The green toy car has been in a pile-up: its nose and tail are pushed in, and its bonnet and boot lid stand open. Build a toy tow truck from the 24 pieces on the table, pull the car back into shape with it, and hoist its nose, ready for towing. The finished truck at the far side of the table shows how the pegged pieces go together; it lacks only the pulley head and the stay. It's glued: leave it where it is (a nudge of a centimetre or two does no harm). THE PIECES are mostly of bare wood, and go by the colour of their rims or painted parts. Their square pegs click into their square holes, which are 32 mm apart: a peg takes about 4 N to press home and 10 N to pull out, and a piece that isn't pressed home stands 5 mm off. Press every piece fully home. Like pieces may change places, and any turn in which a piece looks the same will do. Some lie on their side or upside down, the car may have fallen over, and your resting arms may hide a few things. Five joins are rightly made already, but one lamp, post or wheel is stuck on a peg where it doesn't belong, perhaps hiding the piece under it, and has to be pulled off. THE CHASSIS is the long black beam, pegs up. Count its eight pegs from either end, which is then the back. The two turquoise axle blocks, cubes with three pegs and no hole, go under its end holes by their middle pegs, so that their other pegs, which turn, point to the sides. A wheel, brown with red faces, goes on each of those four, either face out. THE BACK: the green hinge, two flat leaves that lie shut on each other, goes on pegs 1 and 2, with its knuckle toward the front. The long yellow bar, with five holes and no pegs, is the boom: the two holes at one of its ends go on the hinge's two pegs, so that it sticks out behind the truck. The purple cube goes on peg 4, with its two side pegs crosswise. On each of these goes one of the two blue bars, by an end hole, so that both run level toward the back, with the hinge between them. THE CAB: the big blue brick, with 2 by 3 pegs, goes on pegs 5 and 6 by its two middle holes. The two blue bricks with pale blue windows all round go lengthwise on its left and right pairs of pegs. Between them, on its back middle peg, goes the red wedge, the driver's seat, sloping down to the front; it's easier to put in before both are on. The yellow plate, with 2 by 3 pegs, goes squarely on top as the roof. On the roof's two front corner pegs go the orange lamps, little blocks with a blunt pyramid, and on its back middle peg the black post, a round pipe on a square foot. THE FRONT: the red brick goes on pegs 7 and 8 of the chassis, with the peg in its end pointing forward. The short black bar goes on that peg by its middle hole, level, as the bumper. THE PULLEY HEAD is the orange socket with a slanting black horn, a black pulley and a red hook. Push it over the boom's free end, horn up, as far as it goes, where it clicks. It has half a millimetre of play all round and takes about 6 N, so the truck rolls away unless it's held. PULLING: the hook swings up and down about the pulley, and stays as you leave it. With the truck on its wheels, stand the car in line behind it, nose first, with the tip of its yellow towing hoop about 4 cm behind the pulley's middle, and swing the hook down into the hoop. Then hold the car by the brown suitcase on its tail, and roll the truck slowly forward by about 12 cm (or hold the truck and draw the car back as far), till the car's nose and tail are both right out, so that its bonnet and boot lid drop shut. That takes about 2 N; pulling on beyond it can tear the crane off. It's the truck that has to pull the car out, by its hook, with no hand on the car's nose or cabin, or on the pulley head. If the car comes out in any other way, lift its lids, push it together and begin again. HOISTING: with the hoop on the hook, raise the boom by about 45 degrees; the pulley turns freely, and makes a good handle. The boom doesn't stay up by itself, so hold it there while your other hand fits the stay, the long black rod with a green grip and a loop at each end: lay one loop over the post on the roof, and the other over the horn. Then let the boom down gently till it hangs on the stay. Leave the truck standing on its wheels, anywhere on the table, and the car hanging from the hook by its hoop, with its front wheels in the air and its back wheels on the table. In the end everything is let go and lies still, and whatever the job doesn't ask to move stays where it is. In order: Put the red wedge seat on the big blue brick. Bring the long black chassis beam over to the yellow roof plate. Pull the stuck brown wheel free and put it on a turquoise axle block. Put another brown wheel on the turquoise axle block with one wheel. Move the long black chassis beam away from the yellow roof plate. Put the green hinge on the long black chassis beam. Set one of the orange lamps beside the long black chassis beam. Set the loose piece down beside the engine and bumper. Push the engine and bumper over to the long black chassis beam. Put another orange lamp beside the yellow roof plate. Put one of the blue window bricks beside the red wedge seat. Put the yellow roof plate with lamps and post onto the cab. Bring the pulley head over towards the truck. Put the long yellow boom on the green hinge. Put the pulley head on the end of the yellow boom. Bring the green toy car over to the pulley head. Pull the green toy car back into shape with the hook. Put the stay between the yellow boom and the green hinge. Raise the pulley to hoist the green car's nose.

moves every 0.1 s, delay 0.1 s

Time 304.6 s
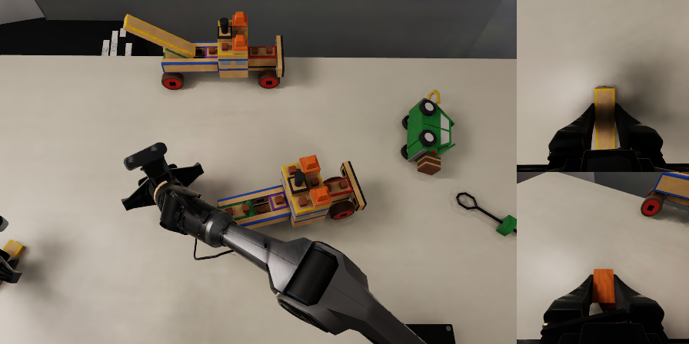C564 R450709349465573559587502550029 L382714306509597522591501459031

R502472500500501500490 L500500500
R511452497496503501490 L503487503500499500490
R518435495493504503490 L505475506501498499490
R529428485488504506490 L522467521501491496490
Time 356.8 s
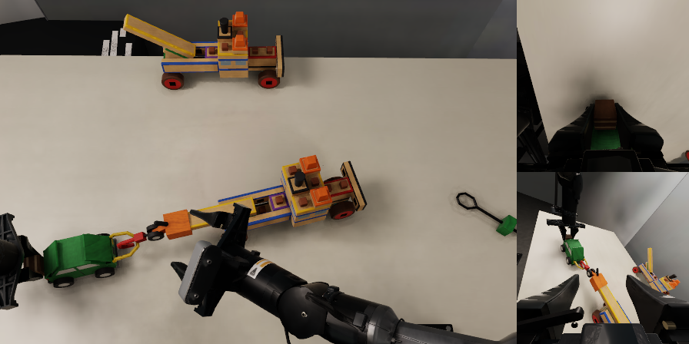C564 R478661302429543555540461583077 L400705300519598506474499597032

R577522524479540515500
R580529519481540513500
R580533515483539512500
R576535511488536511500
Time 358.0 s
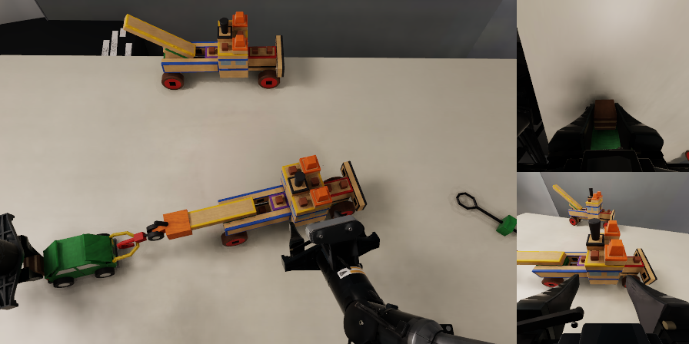C564 R528685316477552582597502525077 L400705300519598506474499597032

R502501501
R502501501
R502500501
R502500501
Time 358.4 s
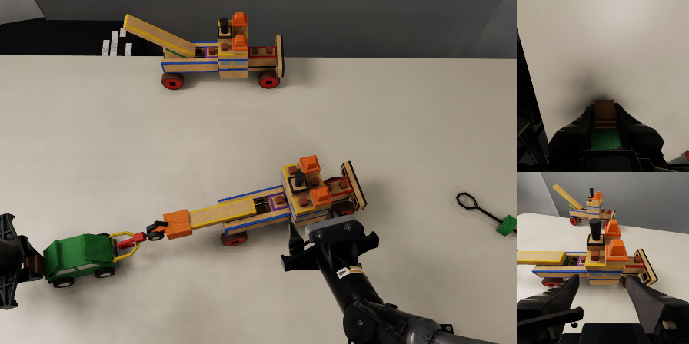C564 R528686317477552583597502525077 L400705300519598506474499597032

R502500501
hold
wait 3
R499505507
R498510515
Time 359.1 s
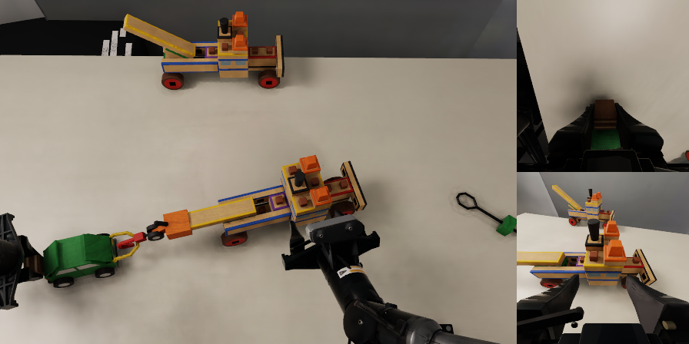C564 R529686317478551583597502525077 L400705300519598506474499597032

R496510518
R493508518
R492503514
R492501510
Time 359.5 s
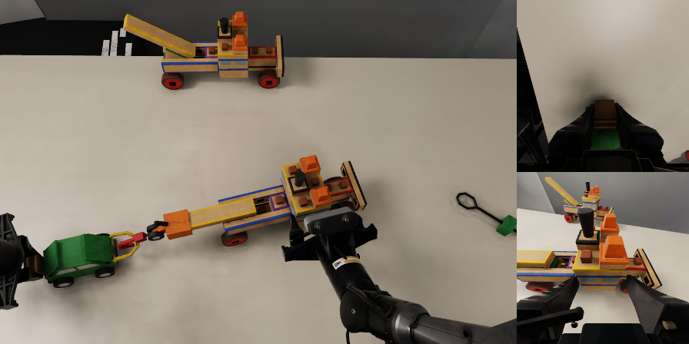C564 R529690322479552583597500524077 L400705300519598506474499597032

R493498506
R494497504
R495496503
R495497502
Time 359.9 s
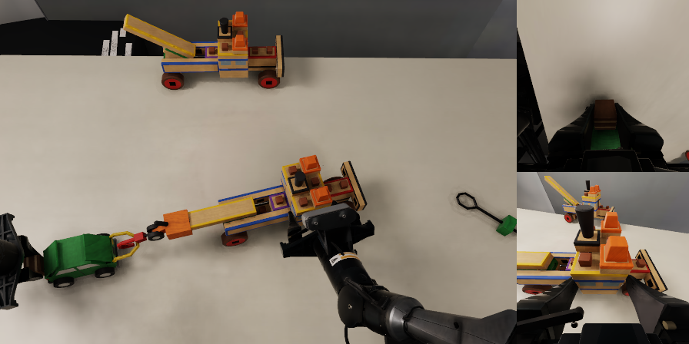C564 R528691324479552583597500525077 L400705300519598506474499597032

R495496502
R495496502
R496497501
R498499500
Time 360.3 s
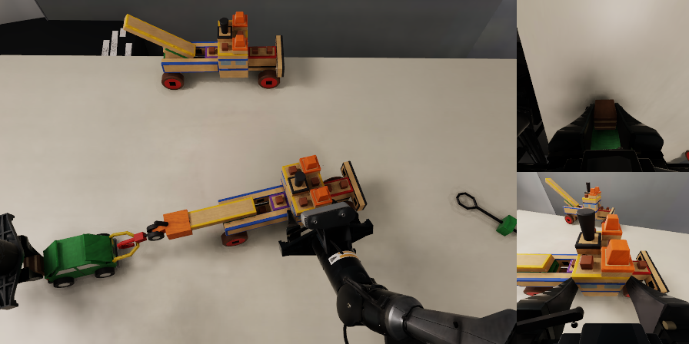C564 R528690324479552583597501524077 L400705300519598506474499597032

R499500500500500500473
R499500500500500500473
R499500500500500500485
R500500500500500500488
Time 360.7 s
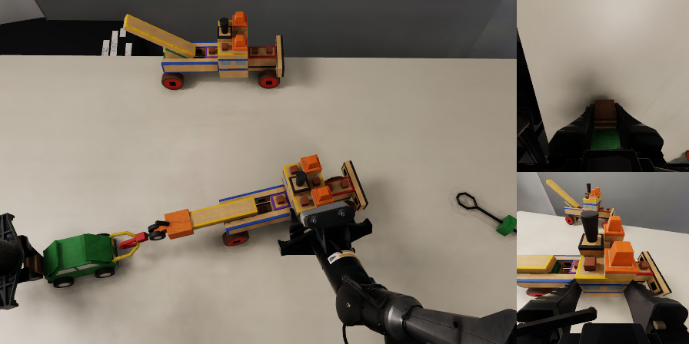C564 R527690324478551583597501525063 L400705300519598506474499597032

R500500500500500500488
R500500500500500500488
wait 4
R504500501 L499501500
R507500502 L497502499
R511500503 L496501499
R514500503 L496501500
R515500502 L496500500
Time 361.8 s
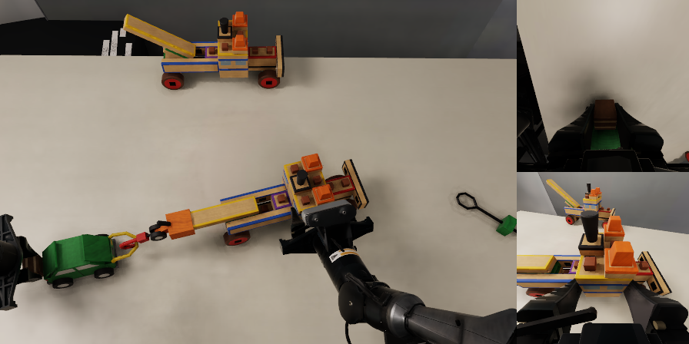C564 R528690325477552583597501526063 L400705299519598506474499597032

R516501502 L496500499
R516501502 L495500499
R516500502 L495500499
R515500502 L496500499
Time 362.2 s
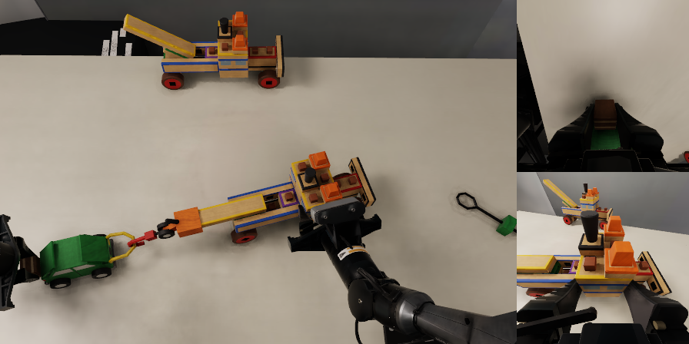C564 R532690326477551583597501526063 L399705299520598506474499596032

R516501501 L495501499
R518501501 L493501500
R518501501 L493500500
R518501501 L492500500
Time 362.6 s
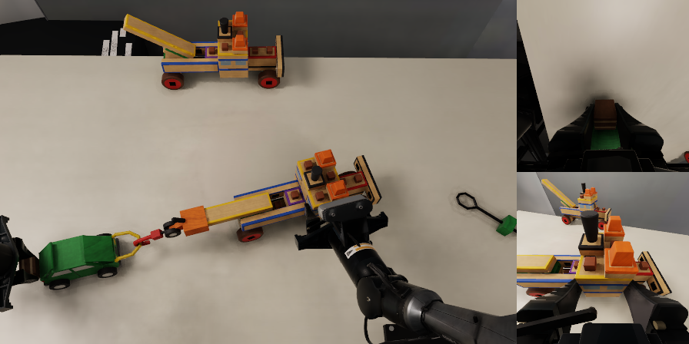C564 R535690327477551582596501526063 L398705299520598506474500596032

R518501501 L492500500
R518501501 L492500499
R518500501 L492500499
R517500501 L492500499
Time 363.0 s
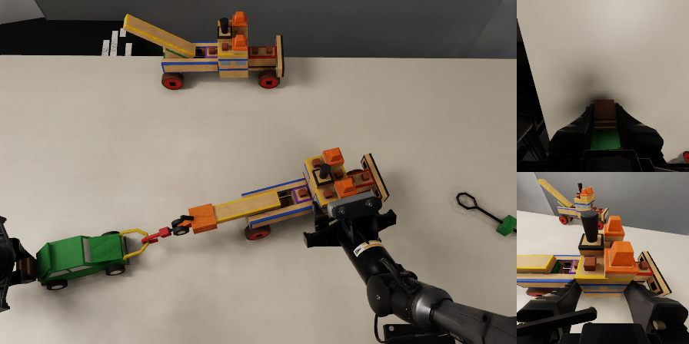C564 R538690328477552582596501526063 L397705299521598506474499596032

R517501501 L492500500
R517501501 L492500500
R517501501 L492501499
R517501500 L491501499
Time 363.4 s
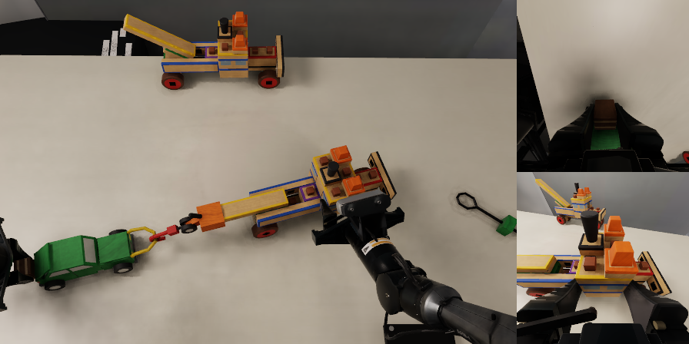C564 R542690329477552582596501527063 L396705298521598506474500597032

R517501500 L491500499
R517501500 L491500499
R518501500 L491500499
R518501500 L491500499
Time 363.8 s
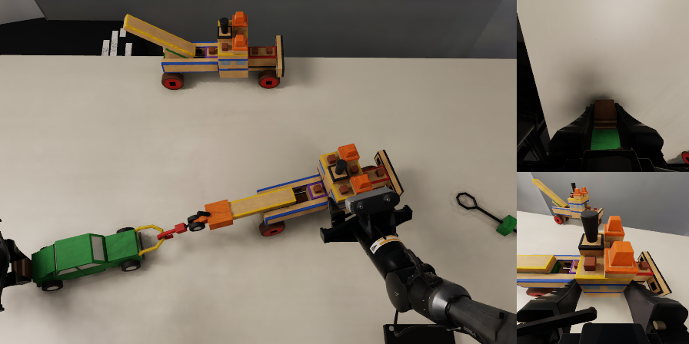C564 R546690330477551582596501527063 L395705298521598506474499596032

R517501500 L491501499
R513501499 L492501499
R509501498 L493500500
R506501497 L494500500
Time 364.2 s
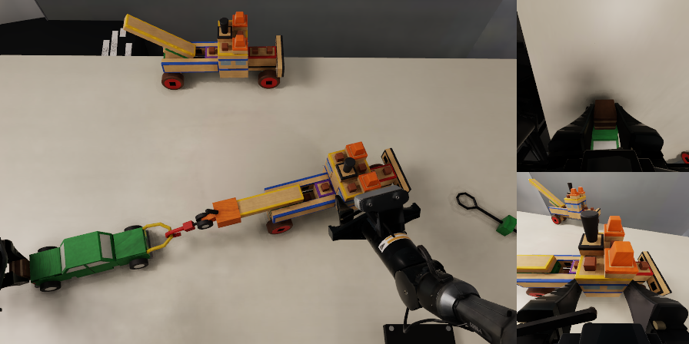C564 R549690331477551582596501527063 L394705298521597506474499596032

R505501497 L494500500
R505501497 L495500500
R505501497 L495500500
R504501498 L496501500
R503501499 L496501500
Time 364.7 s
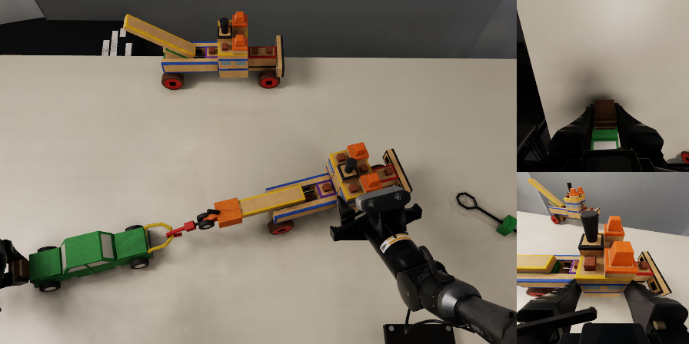C564 R549690331477551583596501526063 L394705298522597506474500597032

R502501499 L496500500
R502500499 L496500500
R502501499 L497500500
R502501500 L497500500
